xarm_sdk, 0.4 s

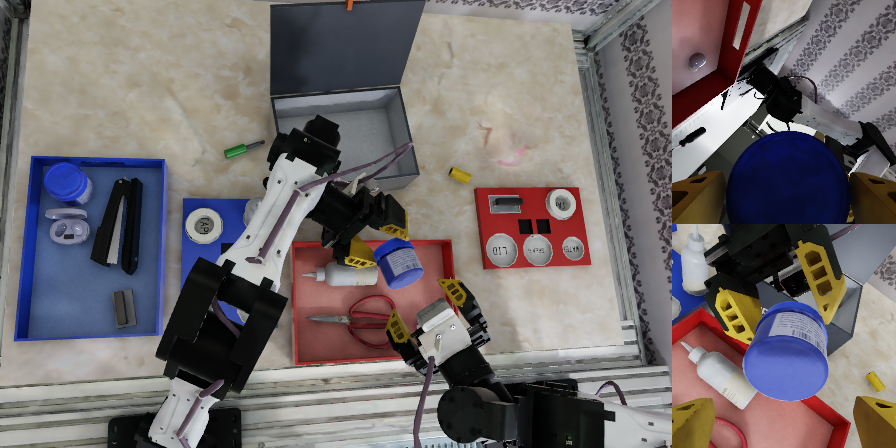R 181 -44 207, 83 29 -48, 49 -79 36, 69. L 266 -15 168, -48 -83 -28, 41 -50 77, 60. Camera 153 202 860, 20 -19 -96, -5 -98 19
right.set_servo_cartesian([181.1, -43.9, 207.0, 142.5, -53.2, 63.1])
right.set_gripper_position(634)
left.set_servo_cartesian([265.7, -14.5, 168.3, 109.9, 35.4, -18.4])
left.set_gripper_position(546)

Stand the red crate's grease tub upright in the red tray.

right.set_servo_cartesian([195.3, -75.9, 216.7, 163.2, -56.9, 59.8])
right.set_gripper_position(720)
left.set_servo_cartesian([264.4, -29.9, 183.2, 112.0, 15.3, -24.6])
left.set_gripper_position(172)
